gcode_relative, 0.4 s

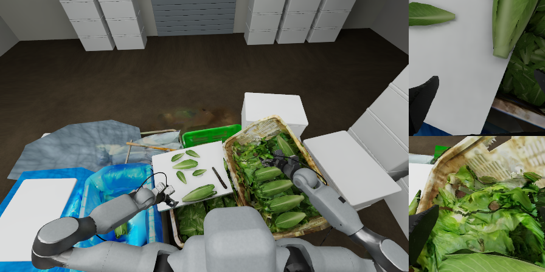R 541 -316 670, 79 23 -57, 29 -96 1, 100. L 383 255 500, 33 -32 -89, -79 -62 -7, 94. Camera -46 71 1622, 62 -2 -78, -5 -100 -1

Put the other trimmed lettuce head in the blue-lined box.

T2 G91 G1 X19.3 Y-104.0 Z-2.5 A1.3 B1.9 C-13.6 S99.7
